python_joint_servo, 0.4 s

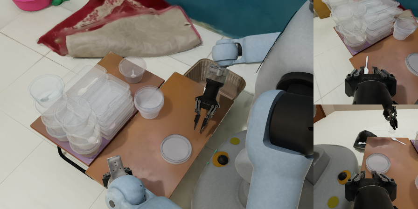R joints -60 55 -1 97 -8 -6 -64, 254 -22 72, -12 74 -67, 99 12 -5, 21. L joints 78 -48 -31 -102 -13 33 33, 400 293 90, 50 -36 -79, -59 -81 -1, 27. Camera 16 616 1143, 32 -49 -81, -83 -56 0
right.servo_j([-1.050, 0.959, -0.013, 1.694, -0.143, -0.100, -1.125])
right.gripper.move(0.021)
left.servo_j([1.367, -0.840, -0.549, -1.779, -0.228, 0.584, 0.580])
left.gripper.move(0.027)

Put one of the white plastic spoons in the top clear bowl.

right.servo_j([-0.936, 1.030, -0.105, 1.620, -0.189, -0.087, -1.208])
left.servo_j([1.284, -0.810, -0.452, -1.709, -0.240, 0.577, 0.575])
left.gripper.move(0.026)
